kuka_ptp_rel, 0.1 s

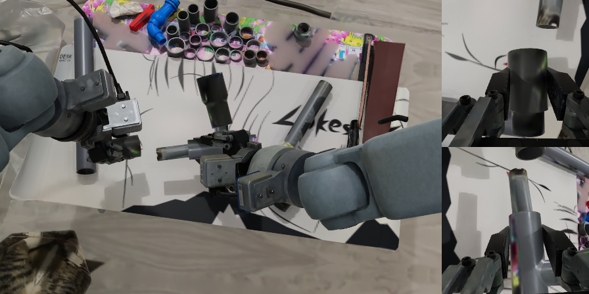R joints -129 -63 62 114 67 -8 22, 505 0 79, 54 50 -68, 82 -12 57, 33. L joints 134 55 -79 -82 -57 22 48, 533 112 82, 2 -33 -94, -100 -1 -2, 31. Camera 171 41 1043, 32 -7 -94, -22 -97 0

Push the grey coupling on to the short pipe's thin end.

R: PTP_REL {A1 0.15, A2 0.16, A3 -0.13, A4 -0.44, A5 -0.22, A6 0.58, A7 -1.17}
R: GRIP(0.0)
L: PTP_REL {A1 -0.18, A2 0.02, A3 0.14, A4 -0.42, A5 0.38, A6 -0.18, A7 0.36}
L: GRIP(0.0)
